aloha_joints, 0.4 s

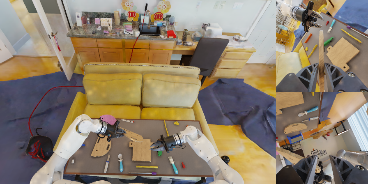R joints -40 -29 26 -89 -120 -15 -79, 335 -59 460, -27 93 -26, -91 -16 37, 23. L joints 46 -14 -58 -108 -29 -20 -73, 387 144 525, 13 -76 -64, -65 42 -63, 9. Camera -59 54 1451, 67 1 -74, 5 -100 3
[0.812, -0.242, -1.013, -1.880, -0.502, -0.353, -1.273, 0.11, -0.694, -0.512, 0.452, -1.553, -2.093, -0.263, -1.380, 0.28]

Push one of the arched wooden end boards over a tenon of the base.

[0.611, -0.533, -0.903, -1.934, -0.267, -0.248, -1.471, 0.00, -0.694, -0.512, 0.452, -1.553, -2.093, -0.263, -1.380, 0.28]
